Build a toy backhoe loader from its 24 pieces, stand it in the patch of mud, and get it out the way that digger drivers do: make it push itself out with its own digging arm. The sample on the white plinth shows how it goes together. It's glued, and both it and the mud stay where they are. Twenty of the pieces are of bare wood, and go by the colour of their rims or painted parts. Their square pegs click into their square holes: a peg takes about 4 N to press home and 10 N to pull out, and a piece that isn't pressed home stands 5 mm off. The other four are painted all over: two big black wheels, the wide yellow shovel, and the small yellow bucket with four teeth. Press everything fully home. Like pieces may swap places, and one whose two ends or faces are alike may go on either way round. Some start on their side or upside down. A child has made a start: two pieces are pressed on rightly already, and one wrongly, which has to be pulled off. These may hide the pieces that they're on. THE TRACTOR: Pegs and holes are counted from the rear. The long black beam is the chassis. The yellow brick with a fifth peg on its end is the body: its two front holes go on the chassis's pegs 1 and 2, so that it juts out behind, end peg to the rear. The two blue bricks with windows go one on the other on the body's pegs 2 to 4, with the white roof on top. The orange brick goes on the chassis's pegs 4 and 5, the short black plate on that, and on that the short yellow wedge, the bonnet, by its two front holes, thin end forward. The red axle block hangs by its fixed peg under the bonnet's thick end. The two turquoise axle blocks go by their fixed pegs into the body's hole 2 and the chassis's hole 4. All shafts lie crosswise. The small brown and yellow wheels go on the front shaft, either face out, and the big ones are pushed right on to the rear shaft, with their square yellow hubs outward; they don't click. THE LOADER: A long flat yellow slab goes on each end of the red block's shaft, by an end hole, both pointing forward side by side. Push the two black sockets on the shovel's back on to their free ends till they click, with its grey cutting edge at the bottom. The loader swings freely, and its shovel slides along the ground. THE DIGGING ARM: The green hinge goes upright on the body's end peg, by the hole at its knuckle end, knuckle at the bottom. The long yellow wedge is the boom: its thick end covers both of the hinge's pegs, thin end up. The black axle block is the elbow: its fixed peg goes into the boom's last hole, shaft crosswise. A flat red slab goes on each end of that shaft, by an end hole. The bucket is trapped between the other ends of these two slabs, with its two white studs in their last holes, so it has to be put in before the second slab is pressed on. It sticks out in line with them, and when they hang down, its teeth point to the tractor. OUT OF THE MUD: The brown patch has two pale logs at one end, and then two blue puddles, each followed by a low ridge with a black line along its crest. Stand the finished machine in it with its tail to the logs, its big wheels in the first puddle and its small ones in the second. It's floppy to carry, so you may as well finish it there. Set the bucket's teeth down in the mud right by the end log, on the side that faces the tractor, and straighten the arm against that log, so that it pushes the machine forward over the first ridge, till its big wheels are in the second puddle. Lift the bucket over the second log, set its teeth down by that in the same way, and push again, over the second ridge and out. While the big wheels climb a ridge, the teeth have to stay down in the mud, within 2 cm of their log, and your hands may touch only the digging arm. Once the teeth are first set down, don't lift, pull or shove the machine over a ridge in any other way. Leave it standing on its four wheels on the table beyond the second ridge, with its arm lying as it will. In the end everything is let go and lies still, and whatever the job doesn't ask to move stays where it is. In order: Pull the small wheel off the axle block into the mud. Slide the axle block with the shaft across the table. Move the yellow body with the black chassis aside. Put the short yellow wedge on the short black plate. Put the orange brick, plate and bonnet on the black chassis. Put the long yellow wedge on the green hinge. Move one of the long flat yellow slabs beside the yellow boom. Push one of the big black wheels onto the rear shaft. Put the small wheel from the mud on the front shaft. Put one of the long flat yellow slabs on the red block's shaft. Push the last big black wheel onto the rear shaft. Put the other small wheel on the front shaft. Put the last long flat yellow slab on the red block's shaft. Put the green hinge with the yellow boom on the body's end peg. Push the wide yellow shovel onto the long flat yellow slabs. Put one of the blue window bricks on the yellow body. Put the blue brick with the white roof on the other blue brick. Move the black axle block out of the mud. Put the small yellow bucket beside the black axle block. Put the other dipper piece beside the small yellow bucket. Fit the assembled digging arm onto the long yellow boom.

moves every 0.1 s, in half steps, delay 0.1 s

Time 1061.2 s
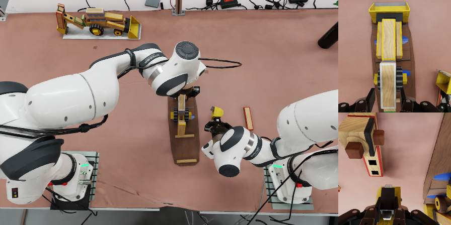C572 R554747318508570571401500511023e615601277 L510716334500600499600500498044e416607273

R538526514500506500490
R534528512
R526528510
R518526508
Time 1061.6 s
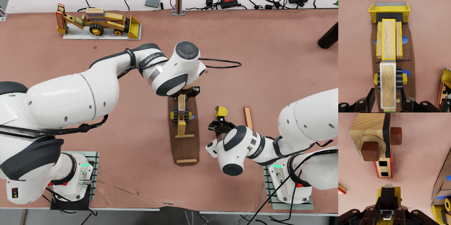C572 R560749319509570571401500513023e615601277 L510716334500600499600500498044e416607273

R512526504
R506528502
R502530500
R500530500494502500490
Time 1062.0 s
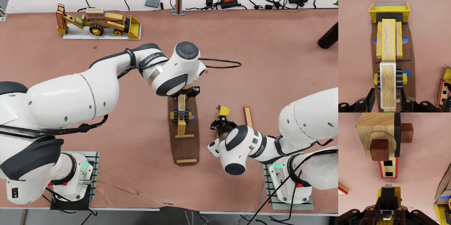C572 R562750321509569572401499513023e615601278 L510716334500600499600500498044e416607273

R500530496494504498490
R498528494494502498490
R496526494
R496522494
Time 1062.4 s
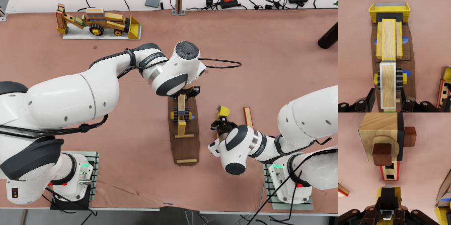C572 R563752320509570571401500513023e615602279 L510716334500600499600500498044e416607273

R494522494
R494520494
R494520492
R492520490
R492520490
R492520492
R494518494
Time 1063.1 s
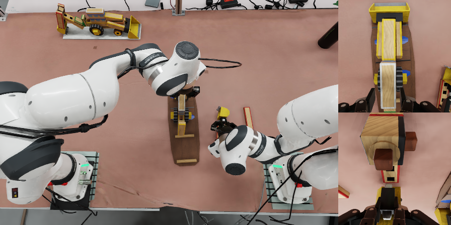C572 R563752319509570571401500513023e614602280 L510716334500600499600500498044e416607273

R494518494
R492518494
R492516494
R494512496
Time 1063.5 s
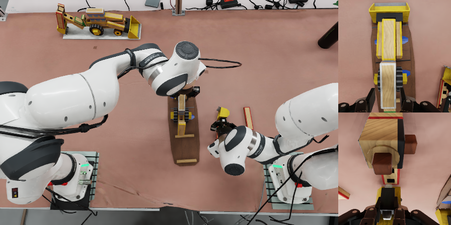C572 R563753319510570571401500514023e613603282 L510716334500600499600500498044e416607273

R496506498
R500502500
R502496502
R504496502
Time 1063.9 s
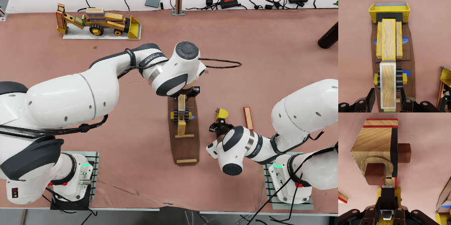C572 R561755318510571569401501514023e612604285 L510716334500600499600500498044e416607273

R504496502
R504496502
R504496502
R504496502
R504496502
R504496502
R504496502
R504496502
R504496502
R504496502
R502496502
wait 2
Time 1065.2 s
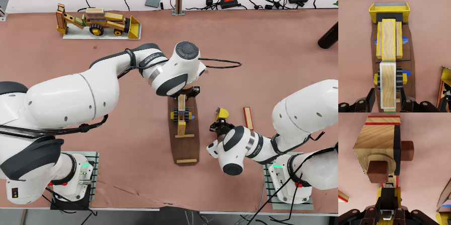C572 R562755319510571570401501514023e612604285 L510716334500600499600500498044e416607273

hold
hold
hold
hold
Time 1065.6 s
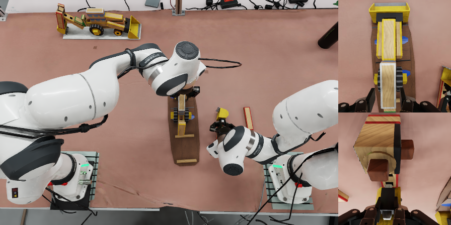C572 R562754319510571570401501514023e613604284 L510716334500600499600500498044e416607273

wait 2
R498500498
hold
R498502496
hold
R500504498
R500504498
R500506498
R500508498
R500508498
R500510498
R500510498
R500512498
R500512498
R500514498
R500514498
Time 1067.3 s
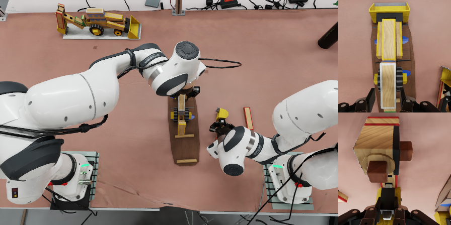C572 R562755319509571570401500513023e613604284 L510716334500600499600500498044e416607273

R500516498
R502516498
R502516498
R502516498
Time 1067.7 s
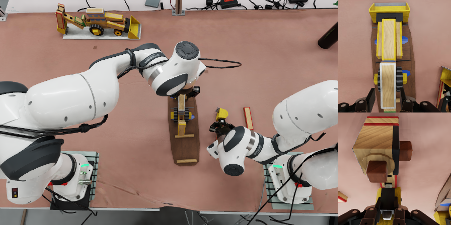C572 R562755319509571570401500513023e613604284 L510716334500600499600500498044e416607273

R502516498
R500514498
R498512498
R494508498
R492504498
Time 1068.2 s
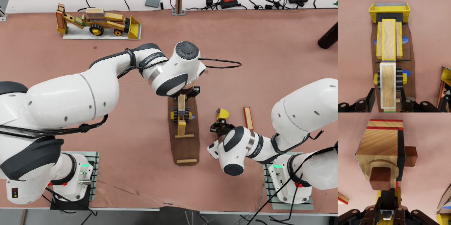C572 R563756319510571570401501514023e612605286 L510716334500600499600500498044e416607273

R492500500
R494498500
R496496502
R500496502
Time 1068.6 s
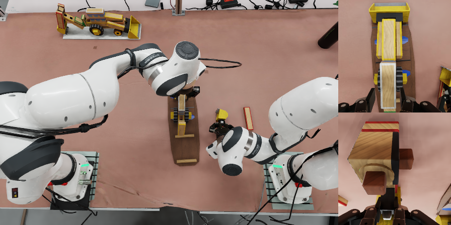C572 R562757318510571569401501514023e611606288 L510716334500600499600500498044e416607273

R502496502
R502496502
R502496502
R502496502
R502496502
R502496502
R502496502
R502496502
R502496502
R502496502
R502496502
R502496502
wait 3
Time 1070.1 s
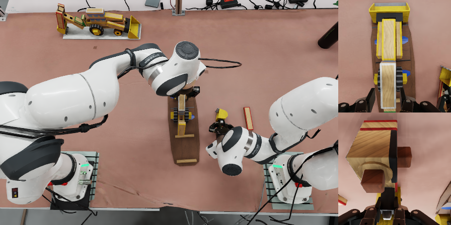C572 R561757318510571570401500514023e611606287 L510716334500600499600500498044e416607273

hold
R504502498
R502502496
hold
hold
